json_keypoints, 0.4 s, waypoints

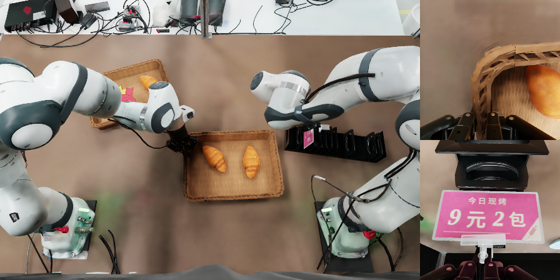R 323 -439 168, -11 -77 -63, 99 -13 -2, 8. L 249 84 42, -33 -20 -92, 6 -98 19, 13. Camera -180 -18 1075, 43 0 -90, 0 -100 0
{"right": {"points": [335.6, -346.9, 243.1, 308.8, -437.5, 167.8, 336.2, -441.0, 167.3]}, "left": {"points": [289.2, 107.9, 152.7, 250.0, 68.0, 45.3, 248.2, 100.1, 39.1]}}

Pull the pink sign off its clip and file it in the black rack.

{"right": {"points": [337.3, -347.2, 206.7, 314.6, -438.4, 131.5, 334.4, -440.9, 131.2]}, "left": {"points": [289.2, 107.9, 152.8, 249.7, 74.3, 44.1, 248.5, 93.9, 40.3]}}
